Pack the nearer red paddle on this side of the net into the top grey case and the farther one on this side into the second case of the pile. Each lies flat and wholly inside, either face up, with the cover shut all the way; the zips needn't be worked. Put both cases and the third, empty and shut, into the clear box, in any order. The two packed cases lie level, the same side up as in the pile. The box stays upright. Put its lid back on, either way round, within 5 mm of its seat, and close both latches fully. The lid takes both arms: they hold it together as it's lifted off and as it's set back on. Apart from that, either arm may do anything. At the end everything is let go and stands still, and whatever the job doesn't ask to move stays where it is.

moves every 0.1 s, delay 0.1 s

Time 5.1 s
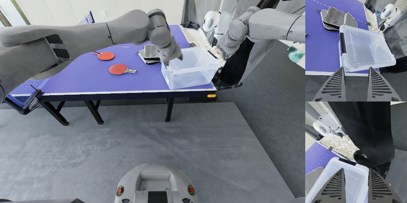C549 R612598439529568568559543432070e613533301 L531598414534573560590457501071e431525318 E500548

R501502499
hold
hold
hold
B504498502
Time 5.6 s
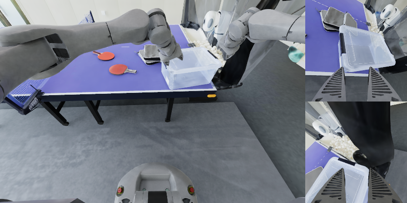C549 R612599439529568567559543432070e613533301 L531598414534573560590457501071e431525318 E500548

B509497504
B514495504
B517494505
B519492505
B520492505
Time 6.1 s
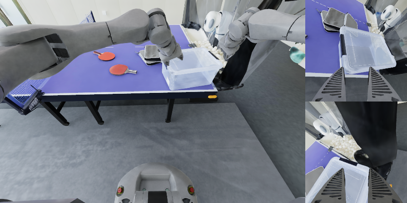C548 R614597444530568567558543431070e614532306 L533597420535573559590457500071e432524324 E500548

B520491505
B521491505
B521491505
B521491505
B521492505
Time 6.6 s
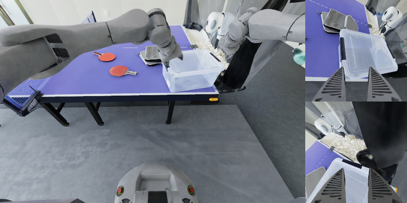C550 R610603436530568567558543431070e609538298 L528602413535573559590457500071e427529317 E500548

B521492505
B520492505
B520491505
B520491505
B520491505
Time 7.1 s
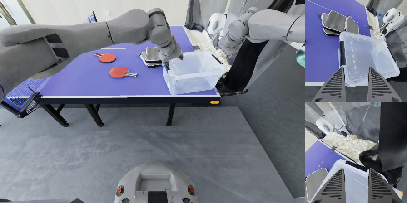C549 R612596438529568568559543432070e614531300 L531595413534573560590457501071e431522316 E500548

B521491505
B521492505
B521492505
B521492505
B520491505
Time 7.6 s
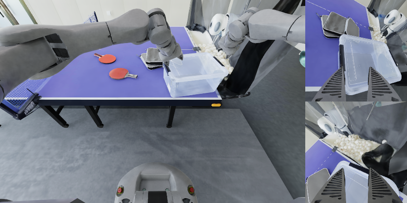C548 R613597440529568568559543432070e615532302 L533596415534573560590457501071e433523318 E500548

B520491505
B520491505
B520491505
B521491505
B521491505
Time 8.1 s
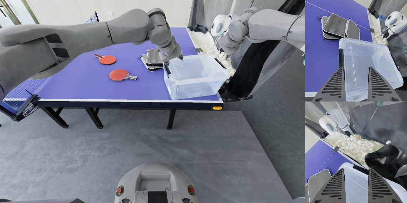C549 R614598438529568567559543431070e615532300 L534597414534573560590457500071e433524318 E500548

B521491505
B521491505
B521492505
B520492505
B520492505
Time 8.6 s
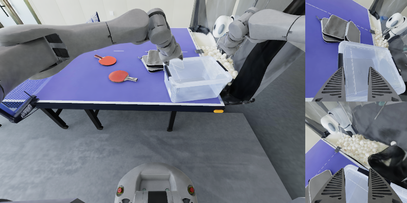C549 R619597440529568568559543432070e621532302 L538597415534573560590457501071e438524318 E500548

B520491505
B520491505
B516493503
B511495502
B507496501
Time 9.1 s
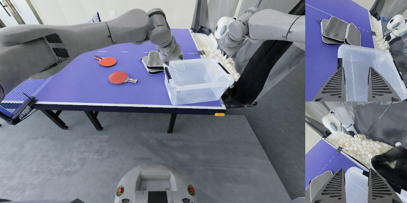C549 R613597440529568567559543432070e614531302 L532596416534573560590457501071e432523319 E500548

hold
hold
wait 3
R500507500 L500507501
R499515500 L499514502
R499526498 L497524503
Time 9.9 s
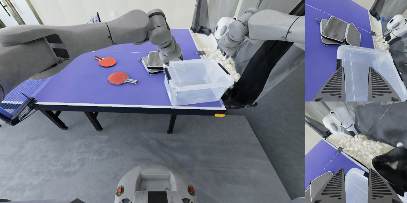C549 R613598440529568568559543432070e614532302 L532597415534573560590457501071e432523319 E500548

R498532498 L497530502500501501500e503505501
R499528498 L498527501e503501501
R500521498 L499514503
R500515499 L500508502
R500513499 L499510501
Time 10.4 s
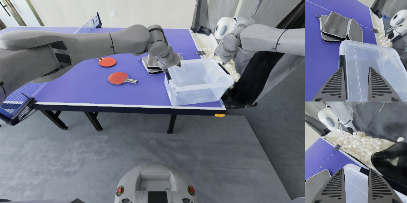C549 R612609440529568568559543432070e613536302 L532608416534573559590457500071e433526319 E500548

R500508499 L499507501
R501506498 L499505500
R501505498 L499505499
R500505498 L499505499
R500505498 L499505499
R500505498 L499505499
R500505498 L499505499
R500505498 L499505499
R501505498 L498505499
R502506498 L497505499
R505505499 L494505498
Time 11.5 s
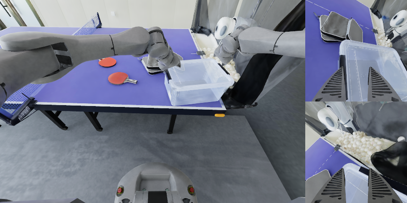C549 R612610440529567568559544432070e612537302 L532609417535572560590457500071e433526319 E500548

R507505499 L491505498
R509506498 L490506498
R509507498 L490507498e494493499
R509508498 L490508498e495492499
R509509498 L489507498
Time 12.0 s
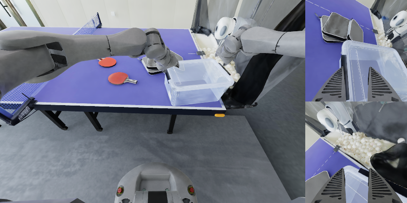C548 R615610441529567568559544432070e613537302 L529609416535572560590457499071e431525318 E500548

R508510498 L490509498
R507512498 L492510498
R506512498 L494510498
R504512497 L495510498
R501510497 L498507498
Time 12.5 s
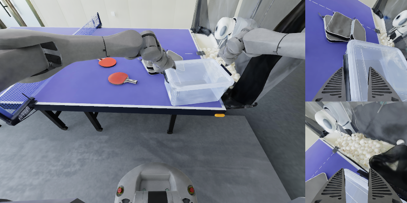C548 R619611442530567568559544432070e613538302 L525612416534573560590457500071e429524318 E500548

R499509498 L499505498e501495501
R500502498 L498496498e499490500
R501494498e502492501 L499484500
R501483498 L498475502
R501472501 L498473500
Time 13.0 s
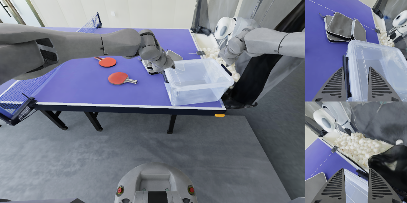C548 R620611441529568568559543431070e613537302 L523610415534573559590457500071e428522317 E500548

R501477501 L499477500
R500484500 L500484500
R499493500 L500493500
R499497500 L501497500e501494500
L500500499e501495500
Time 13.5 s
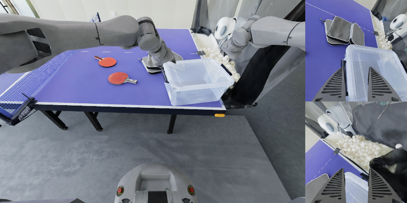C548 R620603441529567568559543432070e614533301 L523602415534573559590457500071e426517317 E500548

hold
hold
hold
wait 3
R498499499499498498500 L503500498501502501500
R496497497499496496500 L506499496502504502500
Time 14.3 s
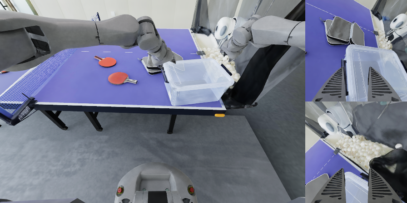C549 R620602441529568568559543432070e615532301 L523601415534573559591458500071e427516317 E500548

R493493494497491493500 L512495490504509505495
R490491491496486490500 L518493485505513508495
R486484488495480487494 L527489479508519511493
R484481485493476485494 L533486475510523514500
R484477483493474483494 L537486471511526516492e520473501
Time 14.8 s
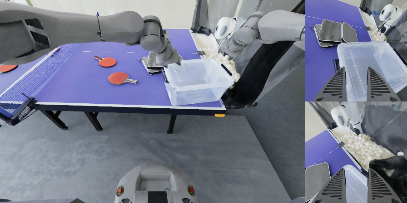C549 R614598436524568569580527446065e619528297 L532598408538572558593470477063e430511317 E500548

R484477482493472482500 L539485470511528517495
R485478480492471482495 L539487471512529517492
R488479480492472482500 L538491474512528517495
R491482479492472482495 L537499477511527517492
R493485479492472482500 L537503480512527517495e536489499
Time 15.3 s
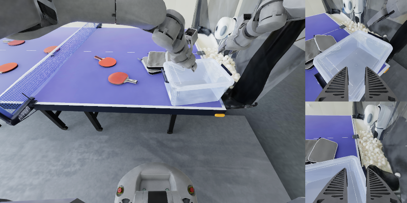C549 R607588426511572568599493491057e623518291 L552593394544573552574503433049e443500317 E500548

R496489478492472482495 L535513484512527517500e538496499
R497492477492472482500e503492494 L534521486510526517500
R500497476492472482500e504495493 L529526491509523515500
R501503475491473482500 L527526496509520512500
R503507475492473482494 L521525499507515510500
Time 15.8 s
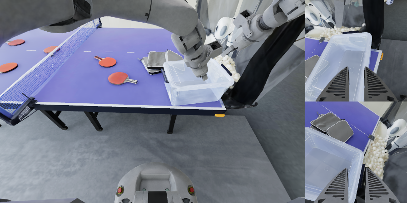C549 R606585414503580560580462547051e625512287 L570603388545577545529535411045e462498316 E500548

R503507478493472482494 L519520499505512508500
R503512479493471483500 L513514500503508505500e516510499
R503515479493471483500 L509509500502505503500e508509501
R505522479492472483500 L501508500
R506527480493472483500e506506490 L499505501
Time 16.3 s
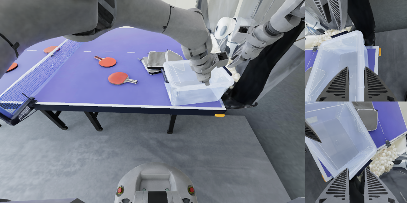C549 R609593404502586550537453580044e628510281 L576609387545578543515541410045e471501314 E500548

R507530482493475485500e505509492 L498502502
R507536480493479487500 L498502502
R508534483494483489500 L498502502
R506529486495486492500 L498502502
R505520491497491495500 L498501502
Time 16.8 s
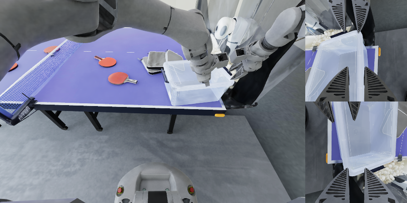C549 R613606396506590544494457590044e630512277 L576609387545578543514542410045e472501314 E500548

R504514493497495496500 L499501501
R502508496498497498500
R502506497
R502505497
R503504497
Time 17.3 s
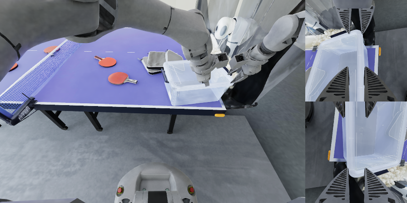C549 R613610395506590542486459590044e630512277 L576609388544578544514542410045e472502314 E500548

R503504497
R502504497
R501503498
R501503499
hold
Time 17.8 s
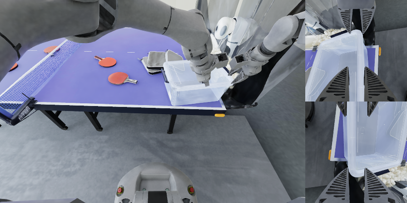C549 R614611394506591542486460590044e630512277 L576609388544578544514542410045e472502314 E500548

hold
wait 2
R500504500 L500504501
R501508500 L500509501
R501514501 L501514500
R501518501500501500500 L503517500500501499500
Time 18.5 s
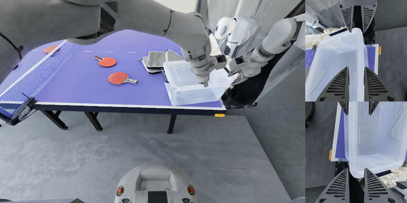C549 R614613394507591541485460590044e630513277 L575612388544579544514542410045e472503315 E500548

R500515501 L503514500
R499509502 L503509499
R499504502 L503503499
R499501502 L503500500
R499499502501501500460 L503499501501500499460
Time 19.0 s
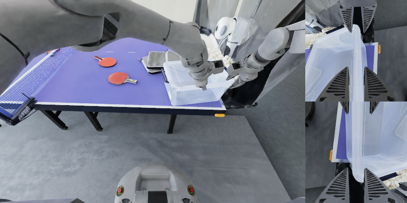C549 R615619393507591541485461591044e630514279 L575617388544579543514542410045e473506315 E500548

R499498503501501500460 L502499501501500499460
R499499500500500500474 L502499500500500499475
R498500500500500500475 L502499500500500499477
R498500500500500501476 L502499500500500499477
R498500501500500501476 L502499500500500500477
hold
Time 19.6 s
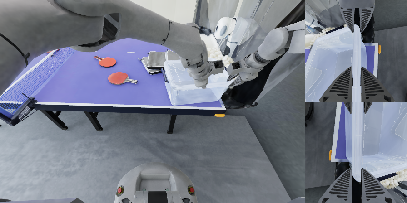C549 R615618394508591541486460590025e630514279 L576617388544578544514542410023e473506315 E500548

Le497503502
R498500500 Le497503502
R498500500
hold
hold
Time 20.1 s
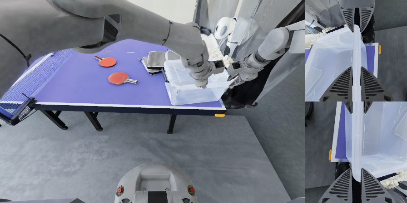C549 R615618394508591541486460590024e630514278 L576617388544578544514542410023e472507316 E500548

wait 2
R499496500 L501495500
R499491501 L500491500
R500486501 L500486501
R500484501 L500484501
R500479502 L499479501
R500475502 L499475501
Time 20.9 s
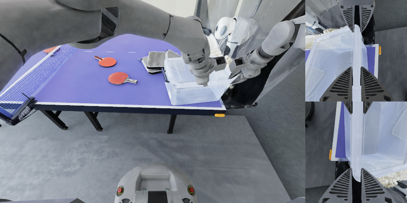C549 R615613394507591541487460591024e630513277 L576612388544578544514542410023e472504315 E500548

R500479502 L499479501
R500485502 L500485501
R500493501 L500492500
R500497501 L500496500e496502502
Le496503503
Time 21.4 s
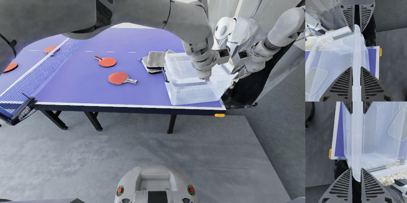C549 R615606394507591541487460591024e630511276 L576605388544578544514543411023e471500314 E500548

hold
hold
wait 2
R501500500500499499514
hold
hold
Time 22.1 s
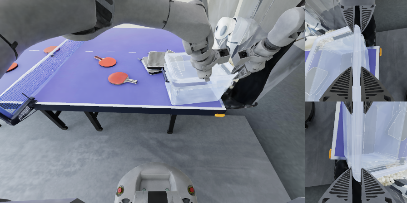C549 R614606394507591541486460591029e630511276 L576605388544578544514542410023e470500315 E500548

R503500501500500499489 L498501501
R502500501500501499487 L498501501
R502500501500501499494
hold
hold
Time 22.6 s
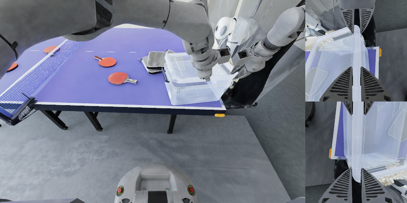C549 R615606394507591541486460591025e630511276 L576604388545578544514542410023e470501315 E500548

hold
R501498501500500500519
R501496501500500500519
R500478501500500500512
R499461501
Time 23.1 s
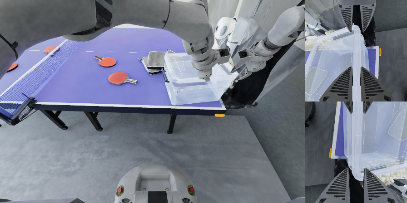C549 R615604394508591541486461591042e630510276 L576605388544578544514542410023e469501315 E500548

R488452503502497503500
R478451503503495506500
R460457505503491509488 L476497498
R447462509503489510488 L452493495
R441472514503489509487 L436492498502496498490
